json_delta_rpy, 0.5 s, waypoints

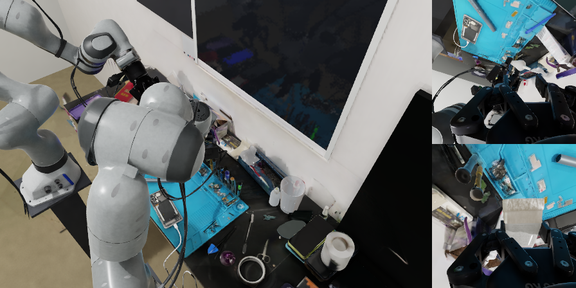R 440 21 124, 16 38 -91, -88 48 5, 56. L 407 184 244, 7 -74 -67, 92 30 -24, 48. Camera -3 -650 1057, 42 50 -76, 77 -64 0

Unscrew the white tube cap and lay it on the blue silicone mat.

{"right": {"position": {"x": -56.0, "y": -4.1, "z": -1.4}, "rotation": {"roll": 6.0, "pitch": -5.6, "yaw": 14.1}, "grip": 0.18}, "left": {"position": {"x": -1.4, "y": -46.8, "z": -37.2}, "rotation": {"roll": -6.2, "pitch": -2.9, "yaw": -16.9}, "grip": 0.46}}
